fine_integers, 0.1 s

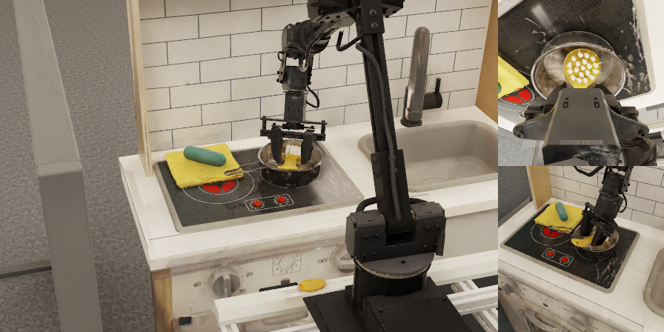R 327 18 41, -36 16 -92, -43 -90 1, 34. Camera -665 336 640, 83 -21 -51, -25 -97 0
32688,1772,4098,-29324,6629,6066,3449

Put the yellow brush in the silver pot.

33121,1568,7627,-29376,6614,6177,3604
